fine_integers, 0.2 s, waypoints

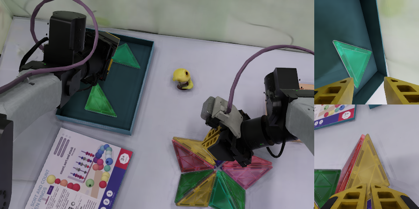R 271 -81 42, -13 75 -65, 93 -13 -35, 3. L 450 145 59, 63 -30 -72, 66 -28 70, 33. Camera 56 -2 817, 35 4 -94, 11 -99 0
27071,-8080,4177,-18658,-13792,-4792,314,45009,14502,5865,20377,13255,5121,3288

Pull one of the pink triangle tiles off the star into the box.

27131,-8137,4119,-18646,-13875,-4871,316,42190,13833,7461,20768,12750,5251,5006
